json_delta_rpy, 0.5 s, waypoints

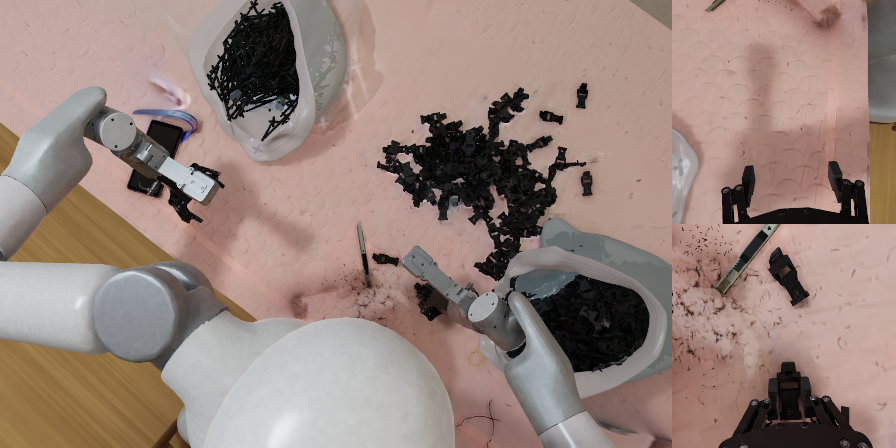R 287 -32 28, -2 39 -92, 100 3 -1, 21. L 133 402 130, 9 -49 -86, -98 -20 1, 70. Camera 110 56 1194, 14 12 -98, 66 -75 0

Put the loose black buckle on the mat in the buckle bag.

{"right": {"position": {"x": 83.2, "y": -163.8, "z": 94.1}, "rotation": {"roll": -5.6, "pitch": -0.8, "yaw": 8.1}, "grip": 0.00}, "left": {"position": {"x": 0.1, "y": 0.1, "z": 0.1}, "grip": 1.00}}
